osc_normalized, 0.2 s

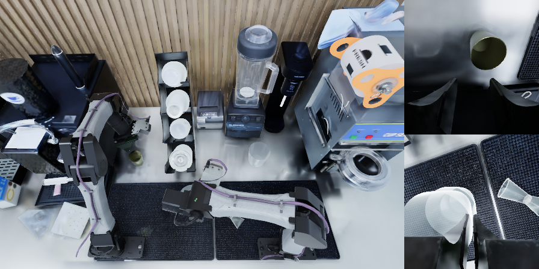R 140 -13 154, 58 -9 -81, -28 -96 -9, 6. L 391 317 108, -11 -30 -95, -99 -8 14, 45. Camera -96 -33 920, 55 3 -83, 1 -100 -3

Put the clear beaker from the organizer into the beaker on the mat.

[-0.002, -0.004, 0.001, 0.000, 0.000, 0.000, 0.22, 0.000, 0.000, 0.000, 0.000, 0.000, 0.000, -0.02]
